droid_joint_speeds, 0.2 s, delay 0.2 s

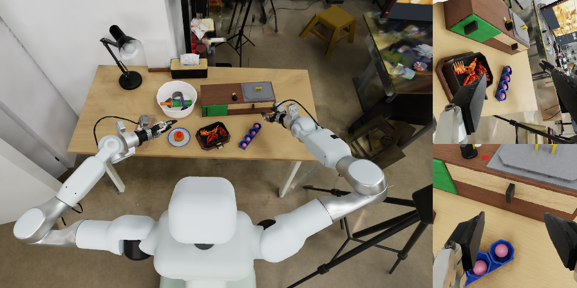R joints 69 32 -121 92 107 -10 -8, 669 -287 175, 73 38 -57, 46 -89 0, 59. L joints 22 -5 9 -117 -154 25 -13, 514 171 264, 62 -71 -34, -7 -48 88, 60. Camera -146 -24 1243, 50 -1 -87, 2 -100 2

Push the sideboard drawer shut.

done
